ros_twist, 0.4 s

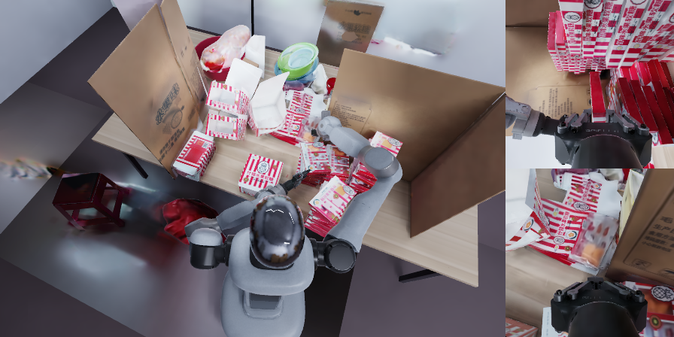R 721 -266 242, 47 0 -88, 0 -100 0, 0. L 480 -209 244, 63 -77 -11, -7 9 -99, 26. Camera -184 43 1466, 48 3 -87, 4 -100 -1

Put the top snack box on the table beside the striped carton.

right_twist: {linear: {x: 0.000, y: 0.000, z: 0.000}, angular: {x: 0.00, y: 0.00, z: 0.00}}
right_gripper: {position: 0.000}
left_twist: {linear: {x: 0.014, y: 0.246, z: -0.011}, angular: {x: -0.07, y: -0.05, z: -0.04}}
left_gripper: {position: 0.020}
